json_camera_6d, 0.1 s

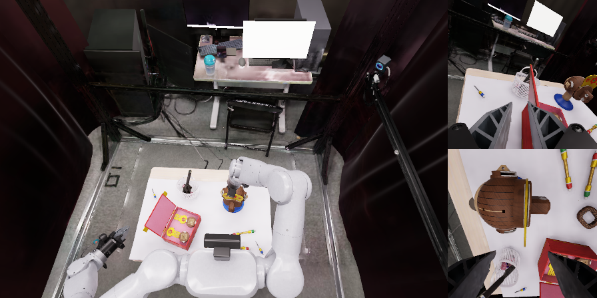R 33 210 1287, -19 50 85, -18 83 -53, 58. L -470 390 1214, 47 -53 71, 85 6 -52, 17. Camera 1518, -1 -54 -84
{"right": {"position": [0.033, 0.210, 1.287], "rotation": [0.967, 0.247, 0.067, -0.176, 0.831, -0.528], "gripper": 0.058}, "left": {"position": [-0.470, 0.390, 1.214], "rotation": [-0.231, -0.849, -0.476, 0.853, 0.059, -0.519], "gripper": 0.017}}

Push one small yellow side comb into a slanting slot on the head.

{"right": {"position": [0.018, 0.213, 1.294], "rotation": [0.969, 0.237, 0.067, -0.169, 0.837, -0.521], "gripper": 0.058}, "left": {"position": [-0.470, 0.390, 1.214], "rotation": [-0.231, -0.849, -0.475, 0.852, 0.059, -0.520], "gripper": 0.017}}
